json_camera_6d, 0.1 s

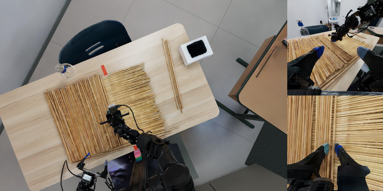R -191 85 1328, -40 -47 78, 91 -32 27, 14. L -242 325 1208, 36 -93 1, 93 36 -4, 91. Camera 1356, 0 -4 -100
{"right": {"position": [-0.191, 0.085, 1.328], "rotation": [-0.124, -0.818, -0.561, 0.906, -0.324, 0.272], "gripper": 0.014}, "left": {"position": [-0.242, 0.325, 1.208], "rotation": [-0.034, -0.019, -0.999, 0.931, 0.363, -0.038], "gripper": 0.091}}

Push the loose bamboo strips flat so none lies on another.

{"right": {"position": [-0.183, 0.081, 1.314], "rotation": [-0.196, -0.789, -0.582, 0.902, -0.378, 0.209], "gripper": 0.000}, "left": {"position": [-0.242, 0.325, 1.208], "rotation": [-0.034, -0.019, -0.999, 0.931, 0.363, -0.038], "gripper": 0.091}}
